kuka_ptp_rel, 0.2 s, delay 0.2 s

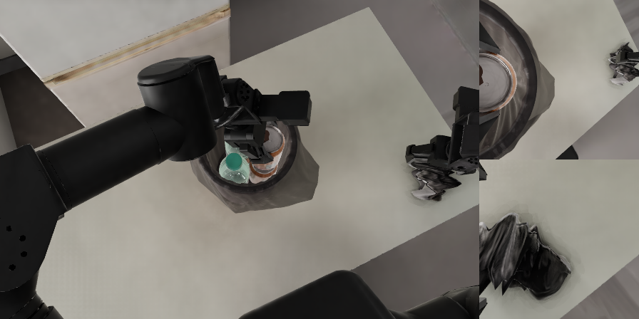R joints 90 -78 -62 -111 -144 35 -52, 235 -468 67, 0 0 -100, -59 -81 0, 106. L joints 64 166 66 -98 64 28 -48, 375 -103 264, -21 -37 -91, -87 50 0, 58. Camera 157 42 1050, 25 -10 -96, -37 -93 0

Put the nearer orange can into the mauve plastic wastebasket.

R: GRIP(106.2)
L: PTP_REL {A1 1.28, A2 0.07, A3 -0.30, A4 0.13, A5 -0.94, A6 -0.26, A7 0.67}
L: GRIP(53.0)
